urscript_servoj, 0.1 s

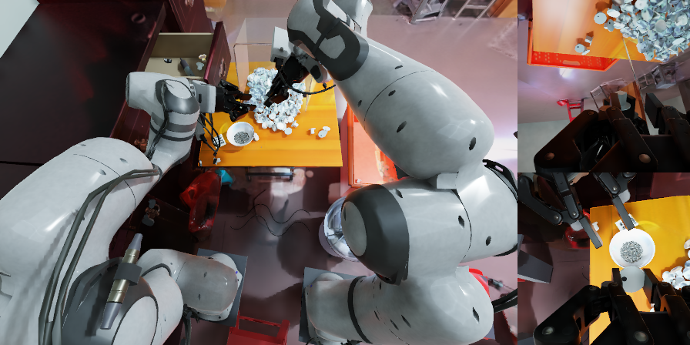R joints 0 14 16 -97 36 104 92, 554 89 262, -21 58 -78, 98 10 -20, 30. L joints -4 -20 10 -141 -62 132 110, 526 146 273, 47 -65 -60, 86 50 14, 36. Camera 67 0 845, 36 12 -92, 16 -98 -7
servoj([0.0001, 0.2411, 0.2799, -1.6917, 0.6214, 1.8109, 1.6047]) # right
rq_move(168) # right
servoj([-0.0614, -0.3541, 0.1803, -2.4668, -1.0905, 2.3109, 1.9194]) # left
rq_move(151) # left

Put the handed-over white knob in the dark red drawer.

servoj([-0.0154, 0.2447, 0.2921, -1.6914, 0.6215, 1.8117, 1.5966]) # right
rq_move(255) # right
servoj([-0.0789, -0.3672, 0.1979, -2.4759, -1.0931, 2.2954, 1.9160]) # left
rq_move(153) # left
